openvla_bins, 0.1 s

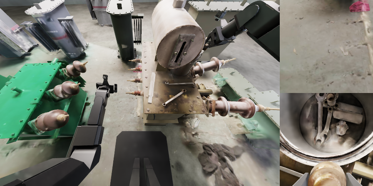R 374 -265 442, -20 10 98, 95 -22 21, 33. L -253 -67 643, -12 -44 89, 99 6 16, 99. Base. Camera 497, 1 -51 -86

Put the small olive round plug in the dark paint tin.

128 112 138 128 133 139 0 128 128 128 128 128 128 252 128 128 128
